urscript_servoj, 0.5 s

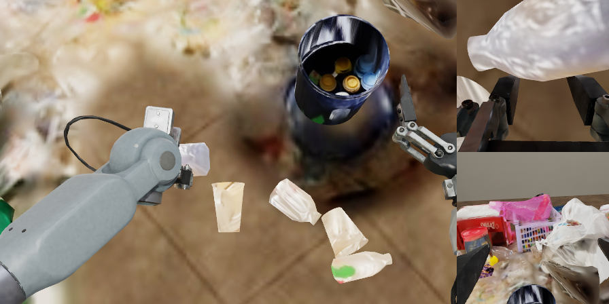R joints -107 69 25 143 13 -9 16, 398 -200 505, 99 5 -9, 5 -100 0, 101. L joints 37 -59 34 -76 -88 43 -43, 411 152 18, 16 -3 -99, -16 -99 1, 45. Camera 109 60 1192, 29 -1 -96, -5 -100 0
servoj([-1.8687, 1.2093, 0.4418, 2.4902, 0.2271, -0.1571, 0.2769]) # right
rq_move(0) # right
servoj([0.6468, -1.0243, 0.5875, -1.3247, -1.5446, 0.7491, -0.7548]) # left
rq_move(143) # left

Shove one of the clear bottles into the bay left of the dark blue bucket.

servoj([0.4019, -1.1994, 0.7586, -0.9549, -1.4202, 0.6618, -0.5069]) # left
rq_move(145) # left
